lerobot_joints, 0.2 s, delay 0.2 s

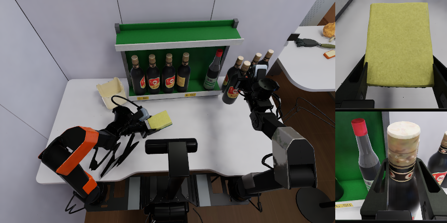R joints 1 87 -50 -31 -2 3, 414 -318 291, 100 0 -8, -1 -100 -3, 28. L joints -33 99 -31 -40 -30 14, 275 50 100, 37 -84 -41, -92 -40 -1, 64. Camera -131 23 838, 54 -3 -84, -2 -100 2
{"right_j1.pos": 1.5, "right_j2.pos": 87.0, "right_j3.pos": -50.2, "right_j4.pos": -31.4, "right_j5.pos": -1.5, "right_j6.pos": 3.0, "right_grip.pos": 30, "left_j1.pos": -33.0, "left_j2.pos": 98.7, "left_j3.pos": -31.0, "left_j4.pos": -40.5, "left_j5.pos": -29.9, "left_j6.pos": 14.5, "left_grip.pos": 68}

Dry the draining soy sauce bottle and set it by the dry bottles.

{"right_j1.pos": -13.5, "right_j2.pos": 97.0, "right_j3.pos": -51.5, "right_j4.pos": -45.6, "right_j5.pos": 0.8, "right_j6.pos": 1.7, "right_grip.pos": 0, "left_j1.pos": -32.3, "left_j2.pos": 95.9, "left_j3.pos": -25.9, "left_j4.pos": -44.8, "left_j5.pos": -29.6, "left_j6.pos": 13.1, "left_grip.pos": 25}
